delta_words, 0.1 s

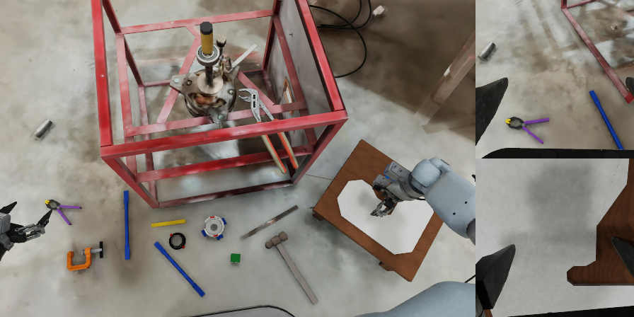R 550 1124 228, -6 99 -8, 61 10 79, 89. L -526 930 176, 16 58 80, 98 0 -20, 101. Camera 1297, 4 94 33, 100 -5 0

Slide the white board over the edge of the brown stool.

R left 2 down 5 away 2 ccw 1 tipright 1 close 1
